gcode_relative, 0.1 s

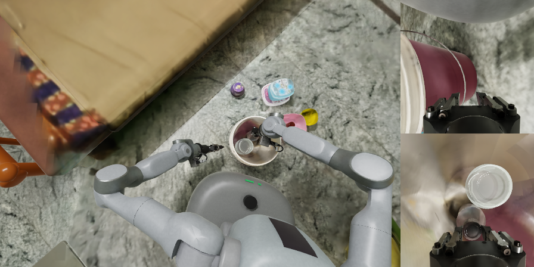R 442 46 139, 1 1 -100, -7 100 1, 33. L 309 209 134, 34 -62 -71, -34 62 -70, 30. Camera 213 280 1305, 11 5 -99, 33 -94 -1

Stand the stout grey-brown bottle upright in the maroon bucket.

T1 G91 G1 X0.0 Y0.0 Z0.0 A-0.5 B-0.1 C0.1 S47.8
T2 G91 G1 X0.0 Y0.0 Z0.0 A0.0 B0.0 C0.0 S29.9
